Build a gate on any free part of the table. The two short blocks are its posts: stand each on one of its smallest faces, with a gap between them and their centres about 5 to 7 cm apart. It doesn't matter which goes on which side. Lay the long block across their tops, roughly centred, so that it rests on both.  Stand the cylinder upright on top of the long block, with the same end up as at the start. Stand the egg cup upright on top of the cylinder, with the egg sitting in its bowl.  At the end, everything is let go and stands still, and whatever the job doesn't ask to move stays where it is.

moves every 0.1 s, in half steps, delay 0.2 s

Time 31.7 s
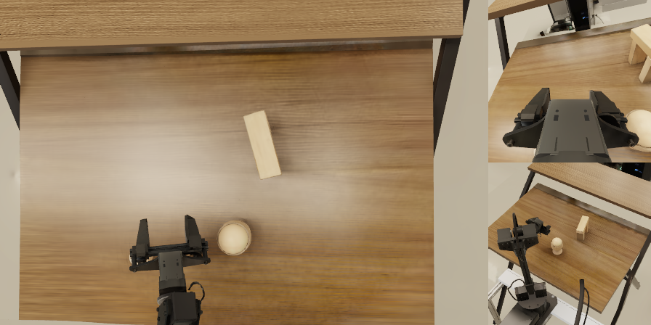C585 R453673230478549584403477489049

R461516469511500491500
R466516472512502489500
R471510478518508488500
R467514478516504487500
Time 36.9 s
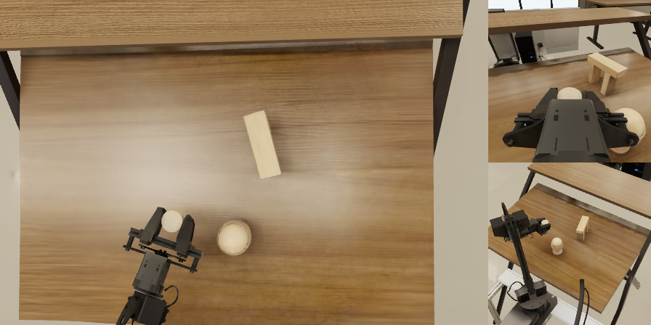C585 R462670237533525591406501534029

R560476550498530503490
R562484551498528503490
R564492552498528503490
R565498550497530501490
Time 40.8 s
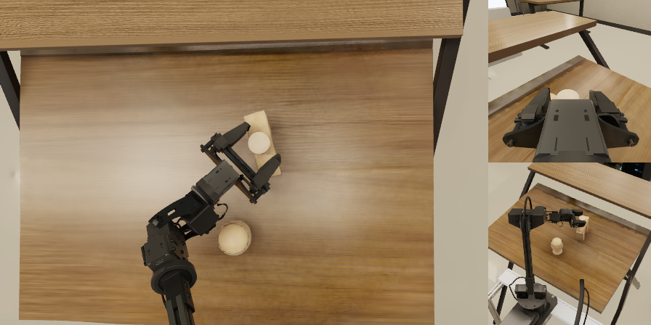C585 R487667257569526567430501571049

R461474443
R462488434504500501500
R460494430
R471494457
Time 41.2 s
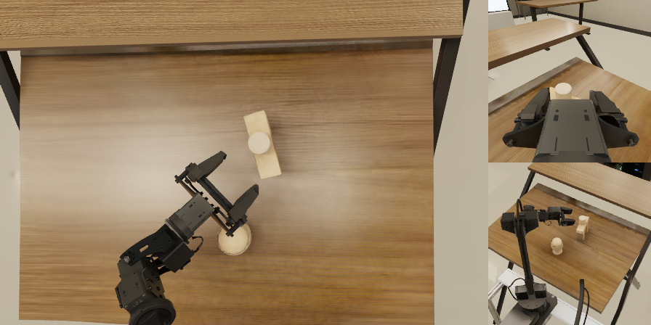C585 R480662245569526567430502571049

R473506458504498498500
R474520445505500496500
R467530435503498492500
R474522456502498494500
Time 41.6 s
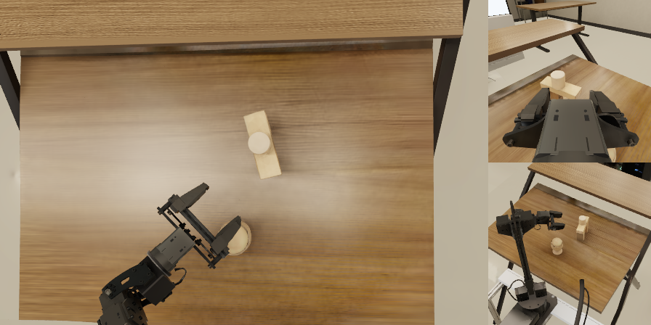C585 R474664234570523568430499572049

R478528461502496494500
R479538452503498495500
R474548442503498492500
R482530462502498494500
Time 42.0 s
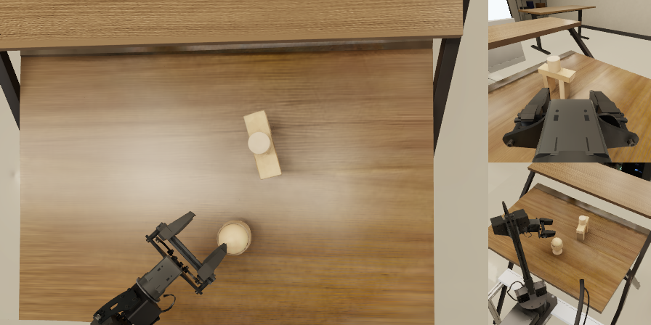C585 R470669227570520569430499571049

R485536468502498494500
R486548464505500496500
R482554462503498492500
R490552472503498492500
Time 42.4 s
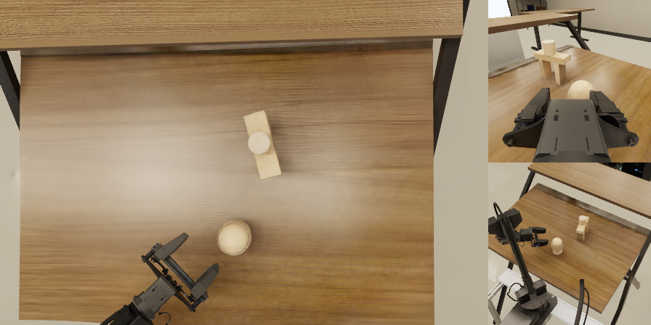C585 R467678220570517569430499571049

R498550482503498495500
R502544487
R507530497501500498500
R510520507501500498500
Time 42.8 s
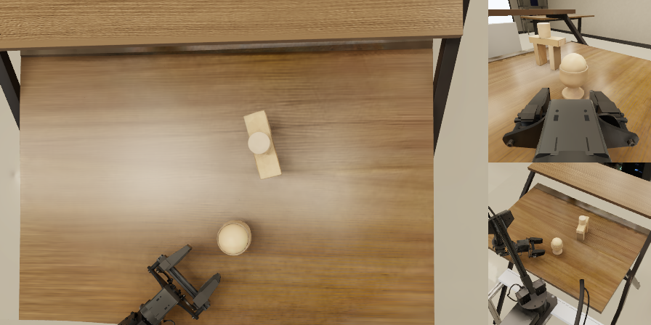C585 R467687216570512570429501571049

R511514509
R511512509
R507506507
R507504507
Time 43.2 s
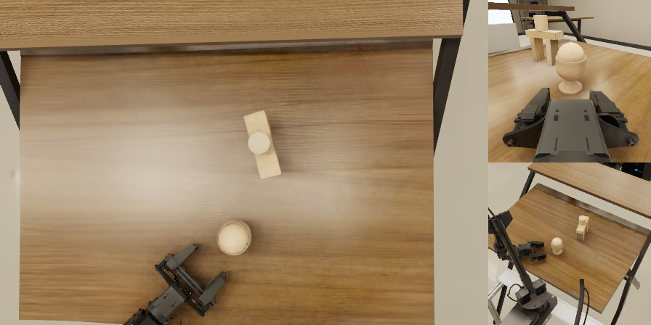C585 R469690217570511570429501571049

R509504508
R512504511
R514502512
R508502506
